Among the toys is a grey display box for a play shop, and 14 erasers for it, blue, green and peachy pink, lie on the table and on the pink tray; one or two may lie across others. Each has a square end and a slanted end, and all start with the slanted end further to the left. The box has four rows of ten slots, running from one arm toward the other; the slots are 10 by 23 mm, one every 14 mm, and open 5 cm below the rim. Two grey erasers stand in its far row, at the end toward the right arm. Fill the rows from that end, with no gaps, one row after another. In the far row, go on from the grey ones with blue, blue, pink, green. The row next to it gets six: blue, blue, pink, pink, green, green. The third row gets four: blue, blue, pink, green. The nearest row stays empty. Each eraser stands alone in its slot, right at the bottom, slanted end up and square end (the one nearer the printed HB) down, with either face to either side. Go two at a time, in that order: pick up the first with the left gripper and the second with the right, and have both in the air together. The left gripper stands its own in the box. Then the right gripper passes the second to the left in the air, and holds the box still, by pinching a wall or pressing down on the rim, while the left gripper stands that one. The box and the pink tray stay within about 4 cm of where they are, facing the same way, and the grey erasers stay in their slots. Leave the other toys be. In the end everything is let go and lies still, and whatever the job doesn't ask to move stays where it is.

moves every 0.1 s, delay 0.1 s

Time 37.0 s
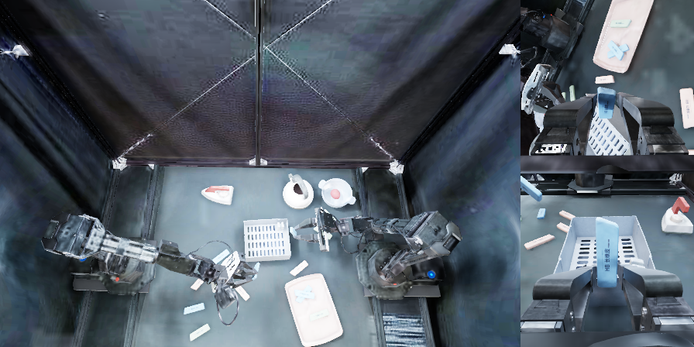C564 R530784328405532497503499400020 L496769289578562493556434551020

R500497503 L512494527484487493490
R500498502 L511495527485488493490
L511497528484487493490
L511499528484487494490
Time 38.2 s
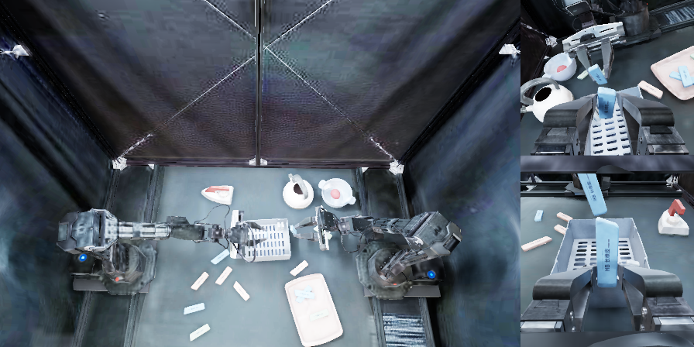C564 R530783329405531498502499400020 L506768324591540507503475597020

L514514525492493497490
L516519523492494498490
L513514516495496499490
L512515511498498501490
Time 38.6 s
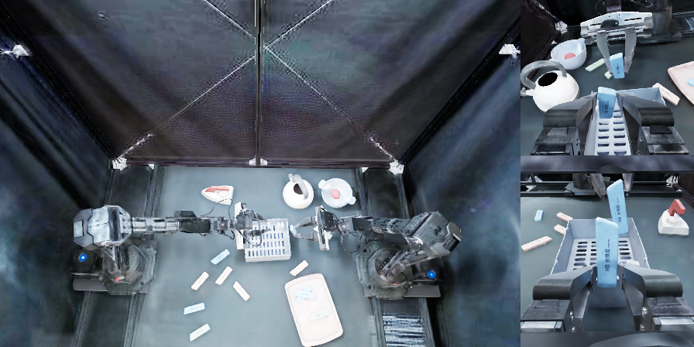C564 R530783329405531498502499400020 L509774333591540512493486599020

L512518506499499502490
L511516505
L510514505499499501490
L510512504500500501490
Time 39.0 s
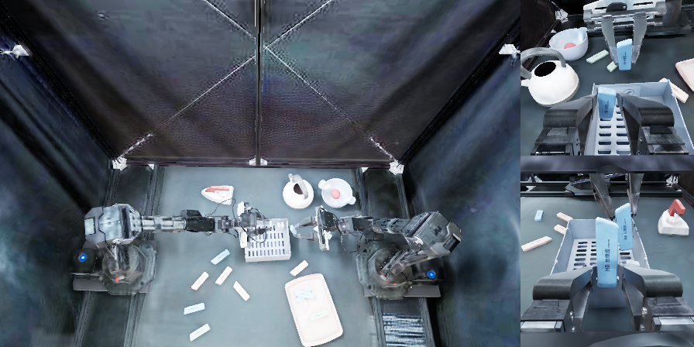C564 R530783329405531498502499400020 L511780335590543512492489599020

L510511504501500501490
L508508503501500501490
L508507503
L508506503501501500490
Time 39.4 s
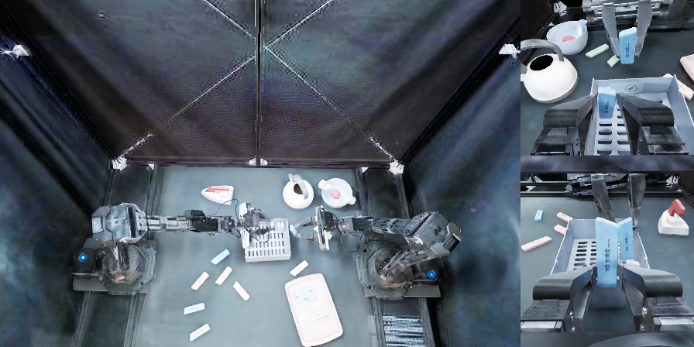C564 R530783329405531498502499400020 L512784336588545513491489599020

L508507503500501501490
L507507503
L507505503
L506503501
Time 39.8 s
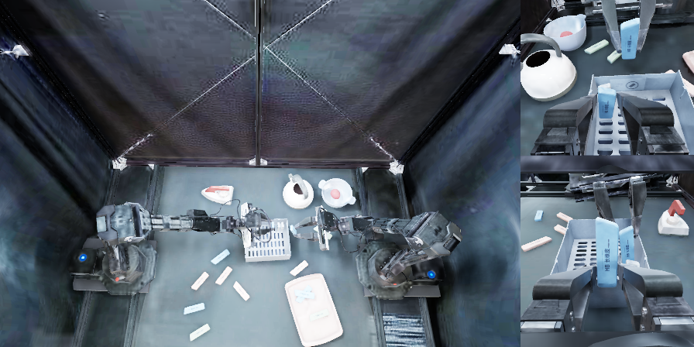C564 R530783329405531498502499400020 L513787336588547512492489599020

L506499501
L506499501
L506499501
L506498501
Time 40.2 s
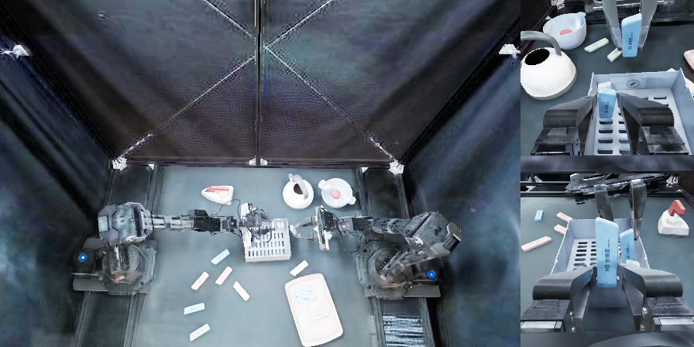C564 R530783329405531498502499400020 L513788337588547512492490599020

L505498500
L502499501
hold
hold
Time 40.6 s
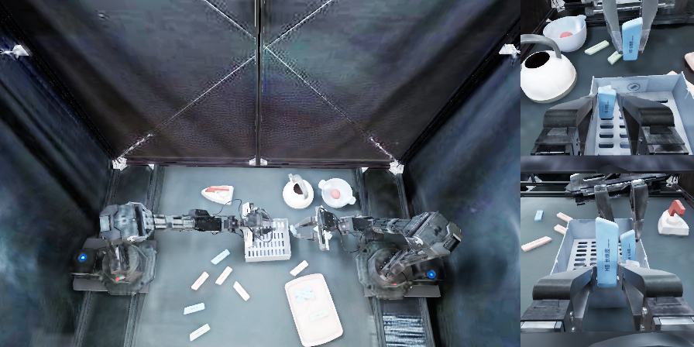C564 R530783329405531498502499400020 L514788337588546512492489599020

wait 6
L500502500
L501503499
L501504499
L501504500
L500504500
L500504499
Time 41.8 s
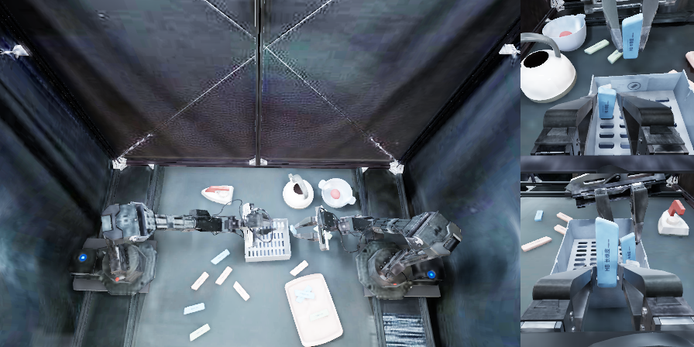C564 R530783329405531498502499400020 L515789337588546512492489599020

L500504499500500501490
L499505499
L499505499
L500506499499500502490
